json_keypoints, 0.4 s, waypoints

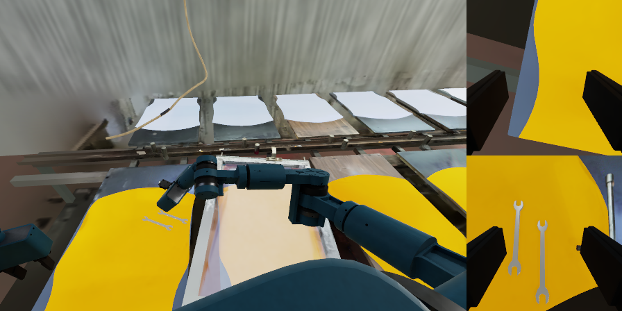R 571 52 112, 41 47 -78, 76 -65 0, 58. L 452 414 106, 0 0 -100, 2 -100 0, 58. Base. Head -20 40. Camera 54 -19 698, 72 -26 -64, -34 -94 0
{"right": {"points": [522.4, -4.7, 205.7, 541.4, 77.2, 111.5, 600.8, 26.5, 111.8]}, "left": {"points": [452.2, 413.9, 226.3, 452.9, 375.0, 106.3, 451.7, 452.7, 106.3]}, "base": [0.0, 0.0, 0.000], "head": [-0.348, 0.695]}

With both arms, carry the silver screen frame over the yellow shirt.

{"right": {"points": [522.4, -4.7, 205.7, 541.9, 76.8, 111.5, 600.2, 26.9, 111.8]}, "left": {"points": [452.2, 413.9, 226.3, 453.0, 374.8, 106.3, 451.6, 452.9, 106.3]}, "base": [-0.4, -1.5, -0.022]}
